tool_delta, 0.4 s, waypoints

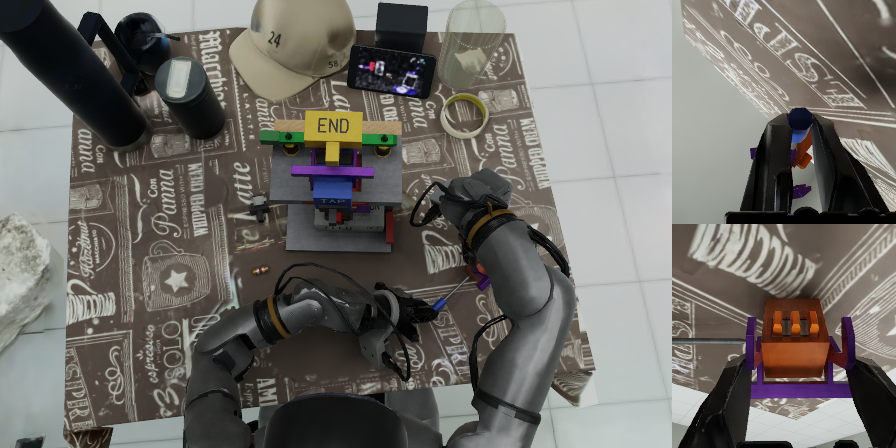R 217 801 183, 20 95 -23, 74 0 67, 53. L 133 834 92, 80 59 6, -51 63 58, 11. Camera 873, -2 96 27, 100 2 0

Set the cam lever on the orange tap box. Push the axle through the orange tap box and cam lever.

R502499504500500500459 L497498504500501499489
